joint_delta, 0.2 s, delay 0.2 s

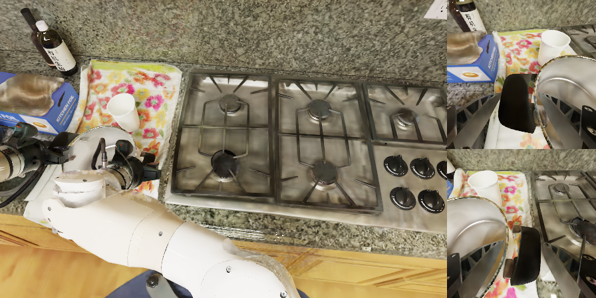R joints 11 -113 -15 -52 156 9 -72, 546 223 102, 66 1 -75, 2 -100 1, 64. L joints 10 -11 -9 -82 -82 46 -8, 575 459 105, 69 -9 -72, -13 -99 0, 66. Camera 228 -34 773, 50 6 -86, 12 -99 -1

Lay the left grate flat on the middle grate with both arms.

R539523530479519518479516 L470504476478479558530515
